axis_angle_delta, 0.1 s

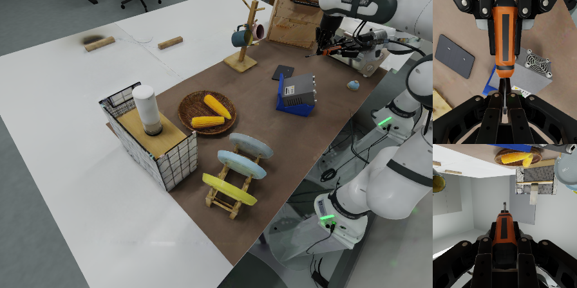R 436 -35 278, 56 80 -21, -82 58 0, 25. L 471 14 273, -10 -15 -98, -82 57 -1, 5. Camera 254 958 743, 34 -44 -83, -72 -69 8

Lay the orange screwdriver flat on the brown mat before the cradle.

right position: 0.1 0.1 0.3; rotation: 0.85 -0.52 0.06 0.3; gripper: 0.0
left position: 0.0 0.0 -0.1; rotation: -0.47 0.79 0.40 0.5; gripper: 0.0
